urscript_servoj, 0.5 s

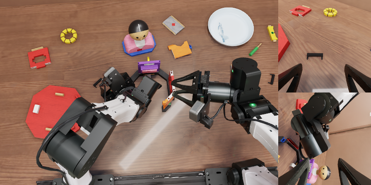R joints 9 68 34 2 -66 -102, 256 -55 215, 24 95 -21, 33 12 93, 47. L joints -39 107 48 -10 -60 -70, 350 154 55, 68 55 -49, 65 -76 4, 70. Camera 30 52 850, 33 0 -94, -6 -100 -2
servoj([0.1560, 1.1833, 0.5853, 0.0369, -1.1498, -1.7884]) # right
rq_move(127) # right
servoj([-0.6845, 1.8729, 0.8336, -0.1818, -1.0537, -1.2163]) # left
rq_move(64) # left

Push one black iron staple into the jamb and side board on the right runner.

servoj([0.1407, 1.1611, 0.5922, 0.0082, -1.1668, -1.8346]) # right
rq_move(125) # right
servoj([-0.6745, 1.8901, 0.7907, -0.1673, -1.0469, -1.2261]) # left
rq_move(62) # left
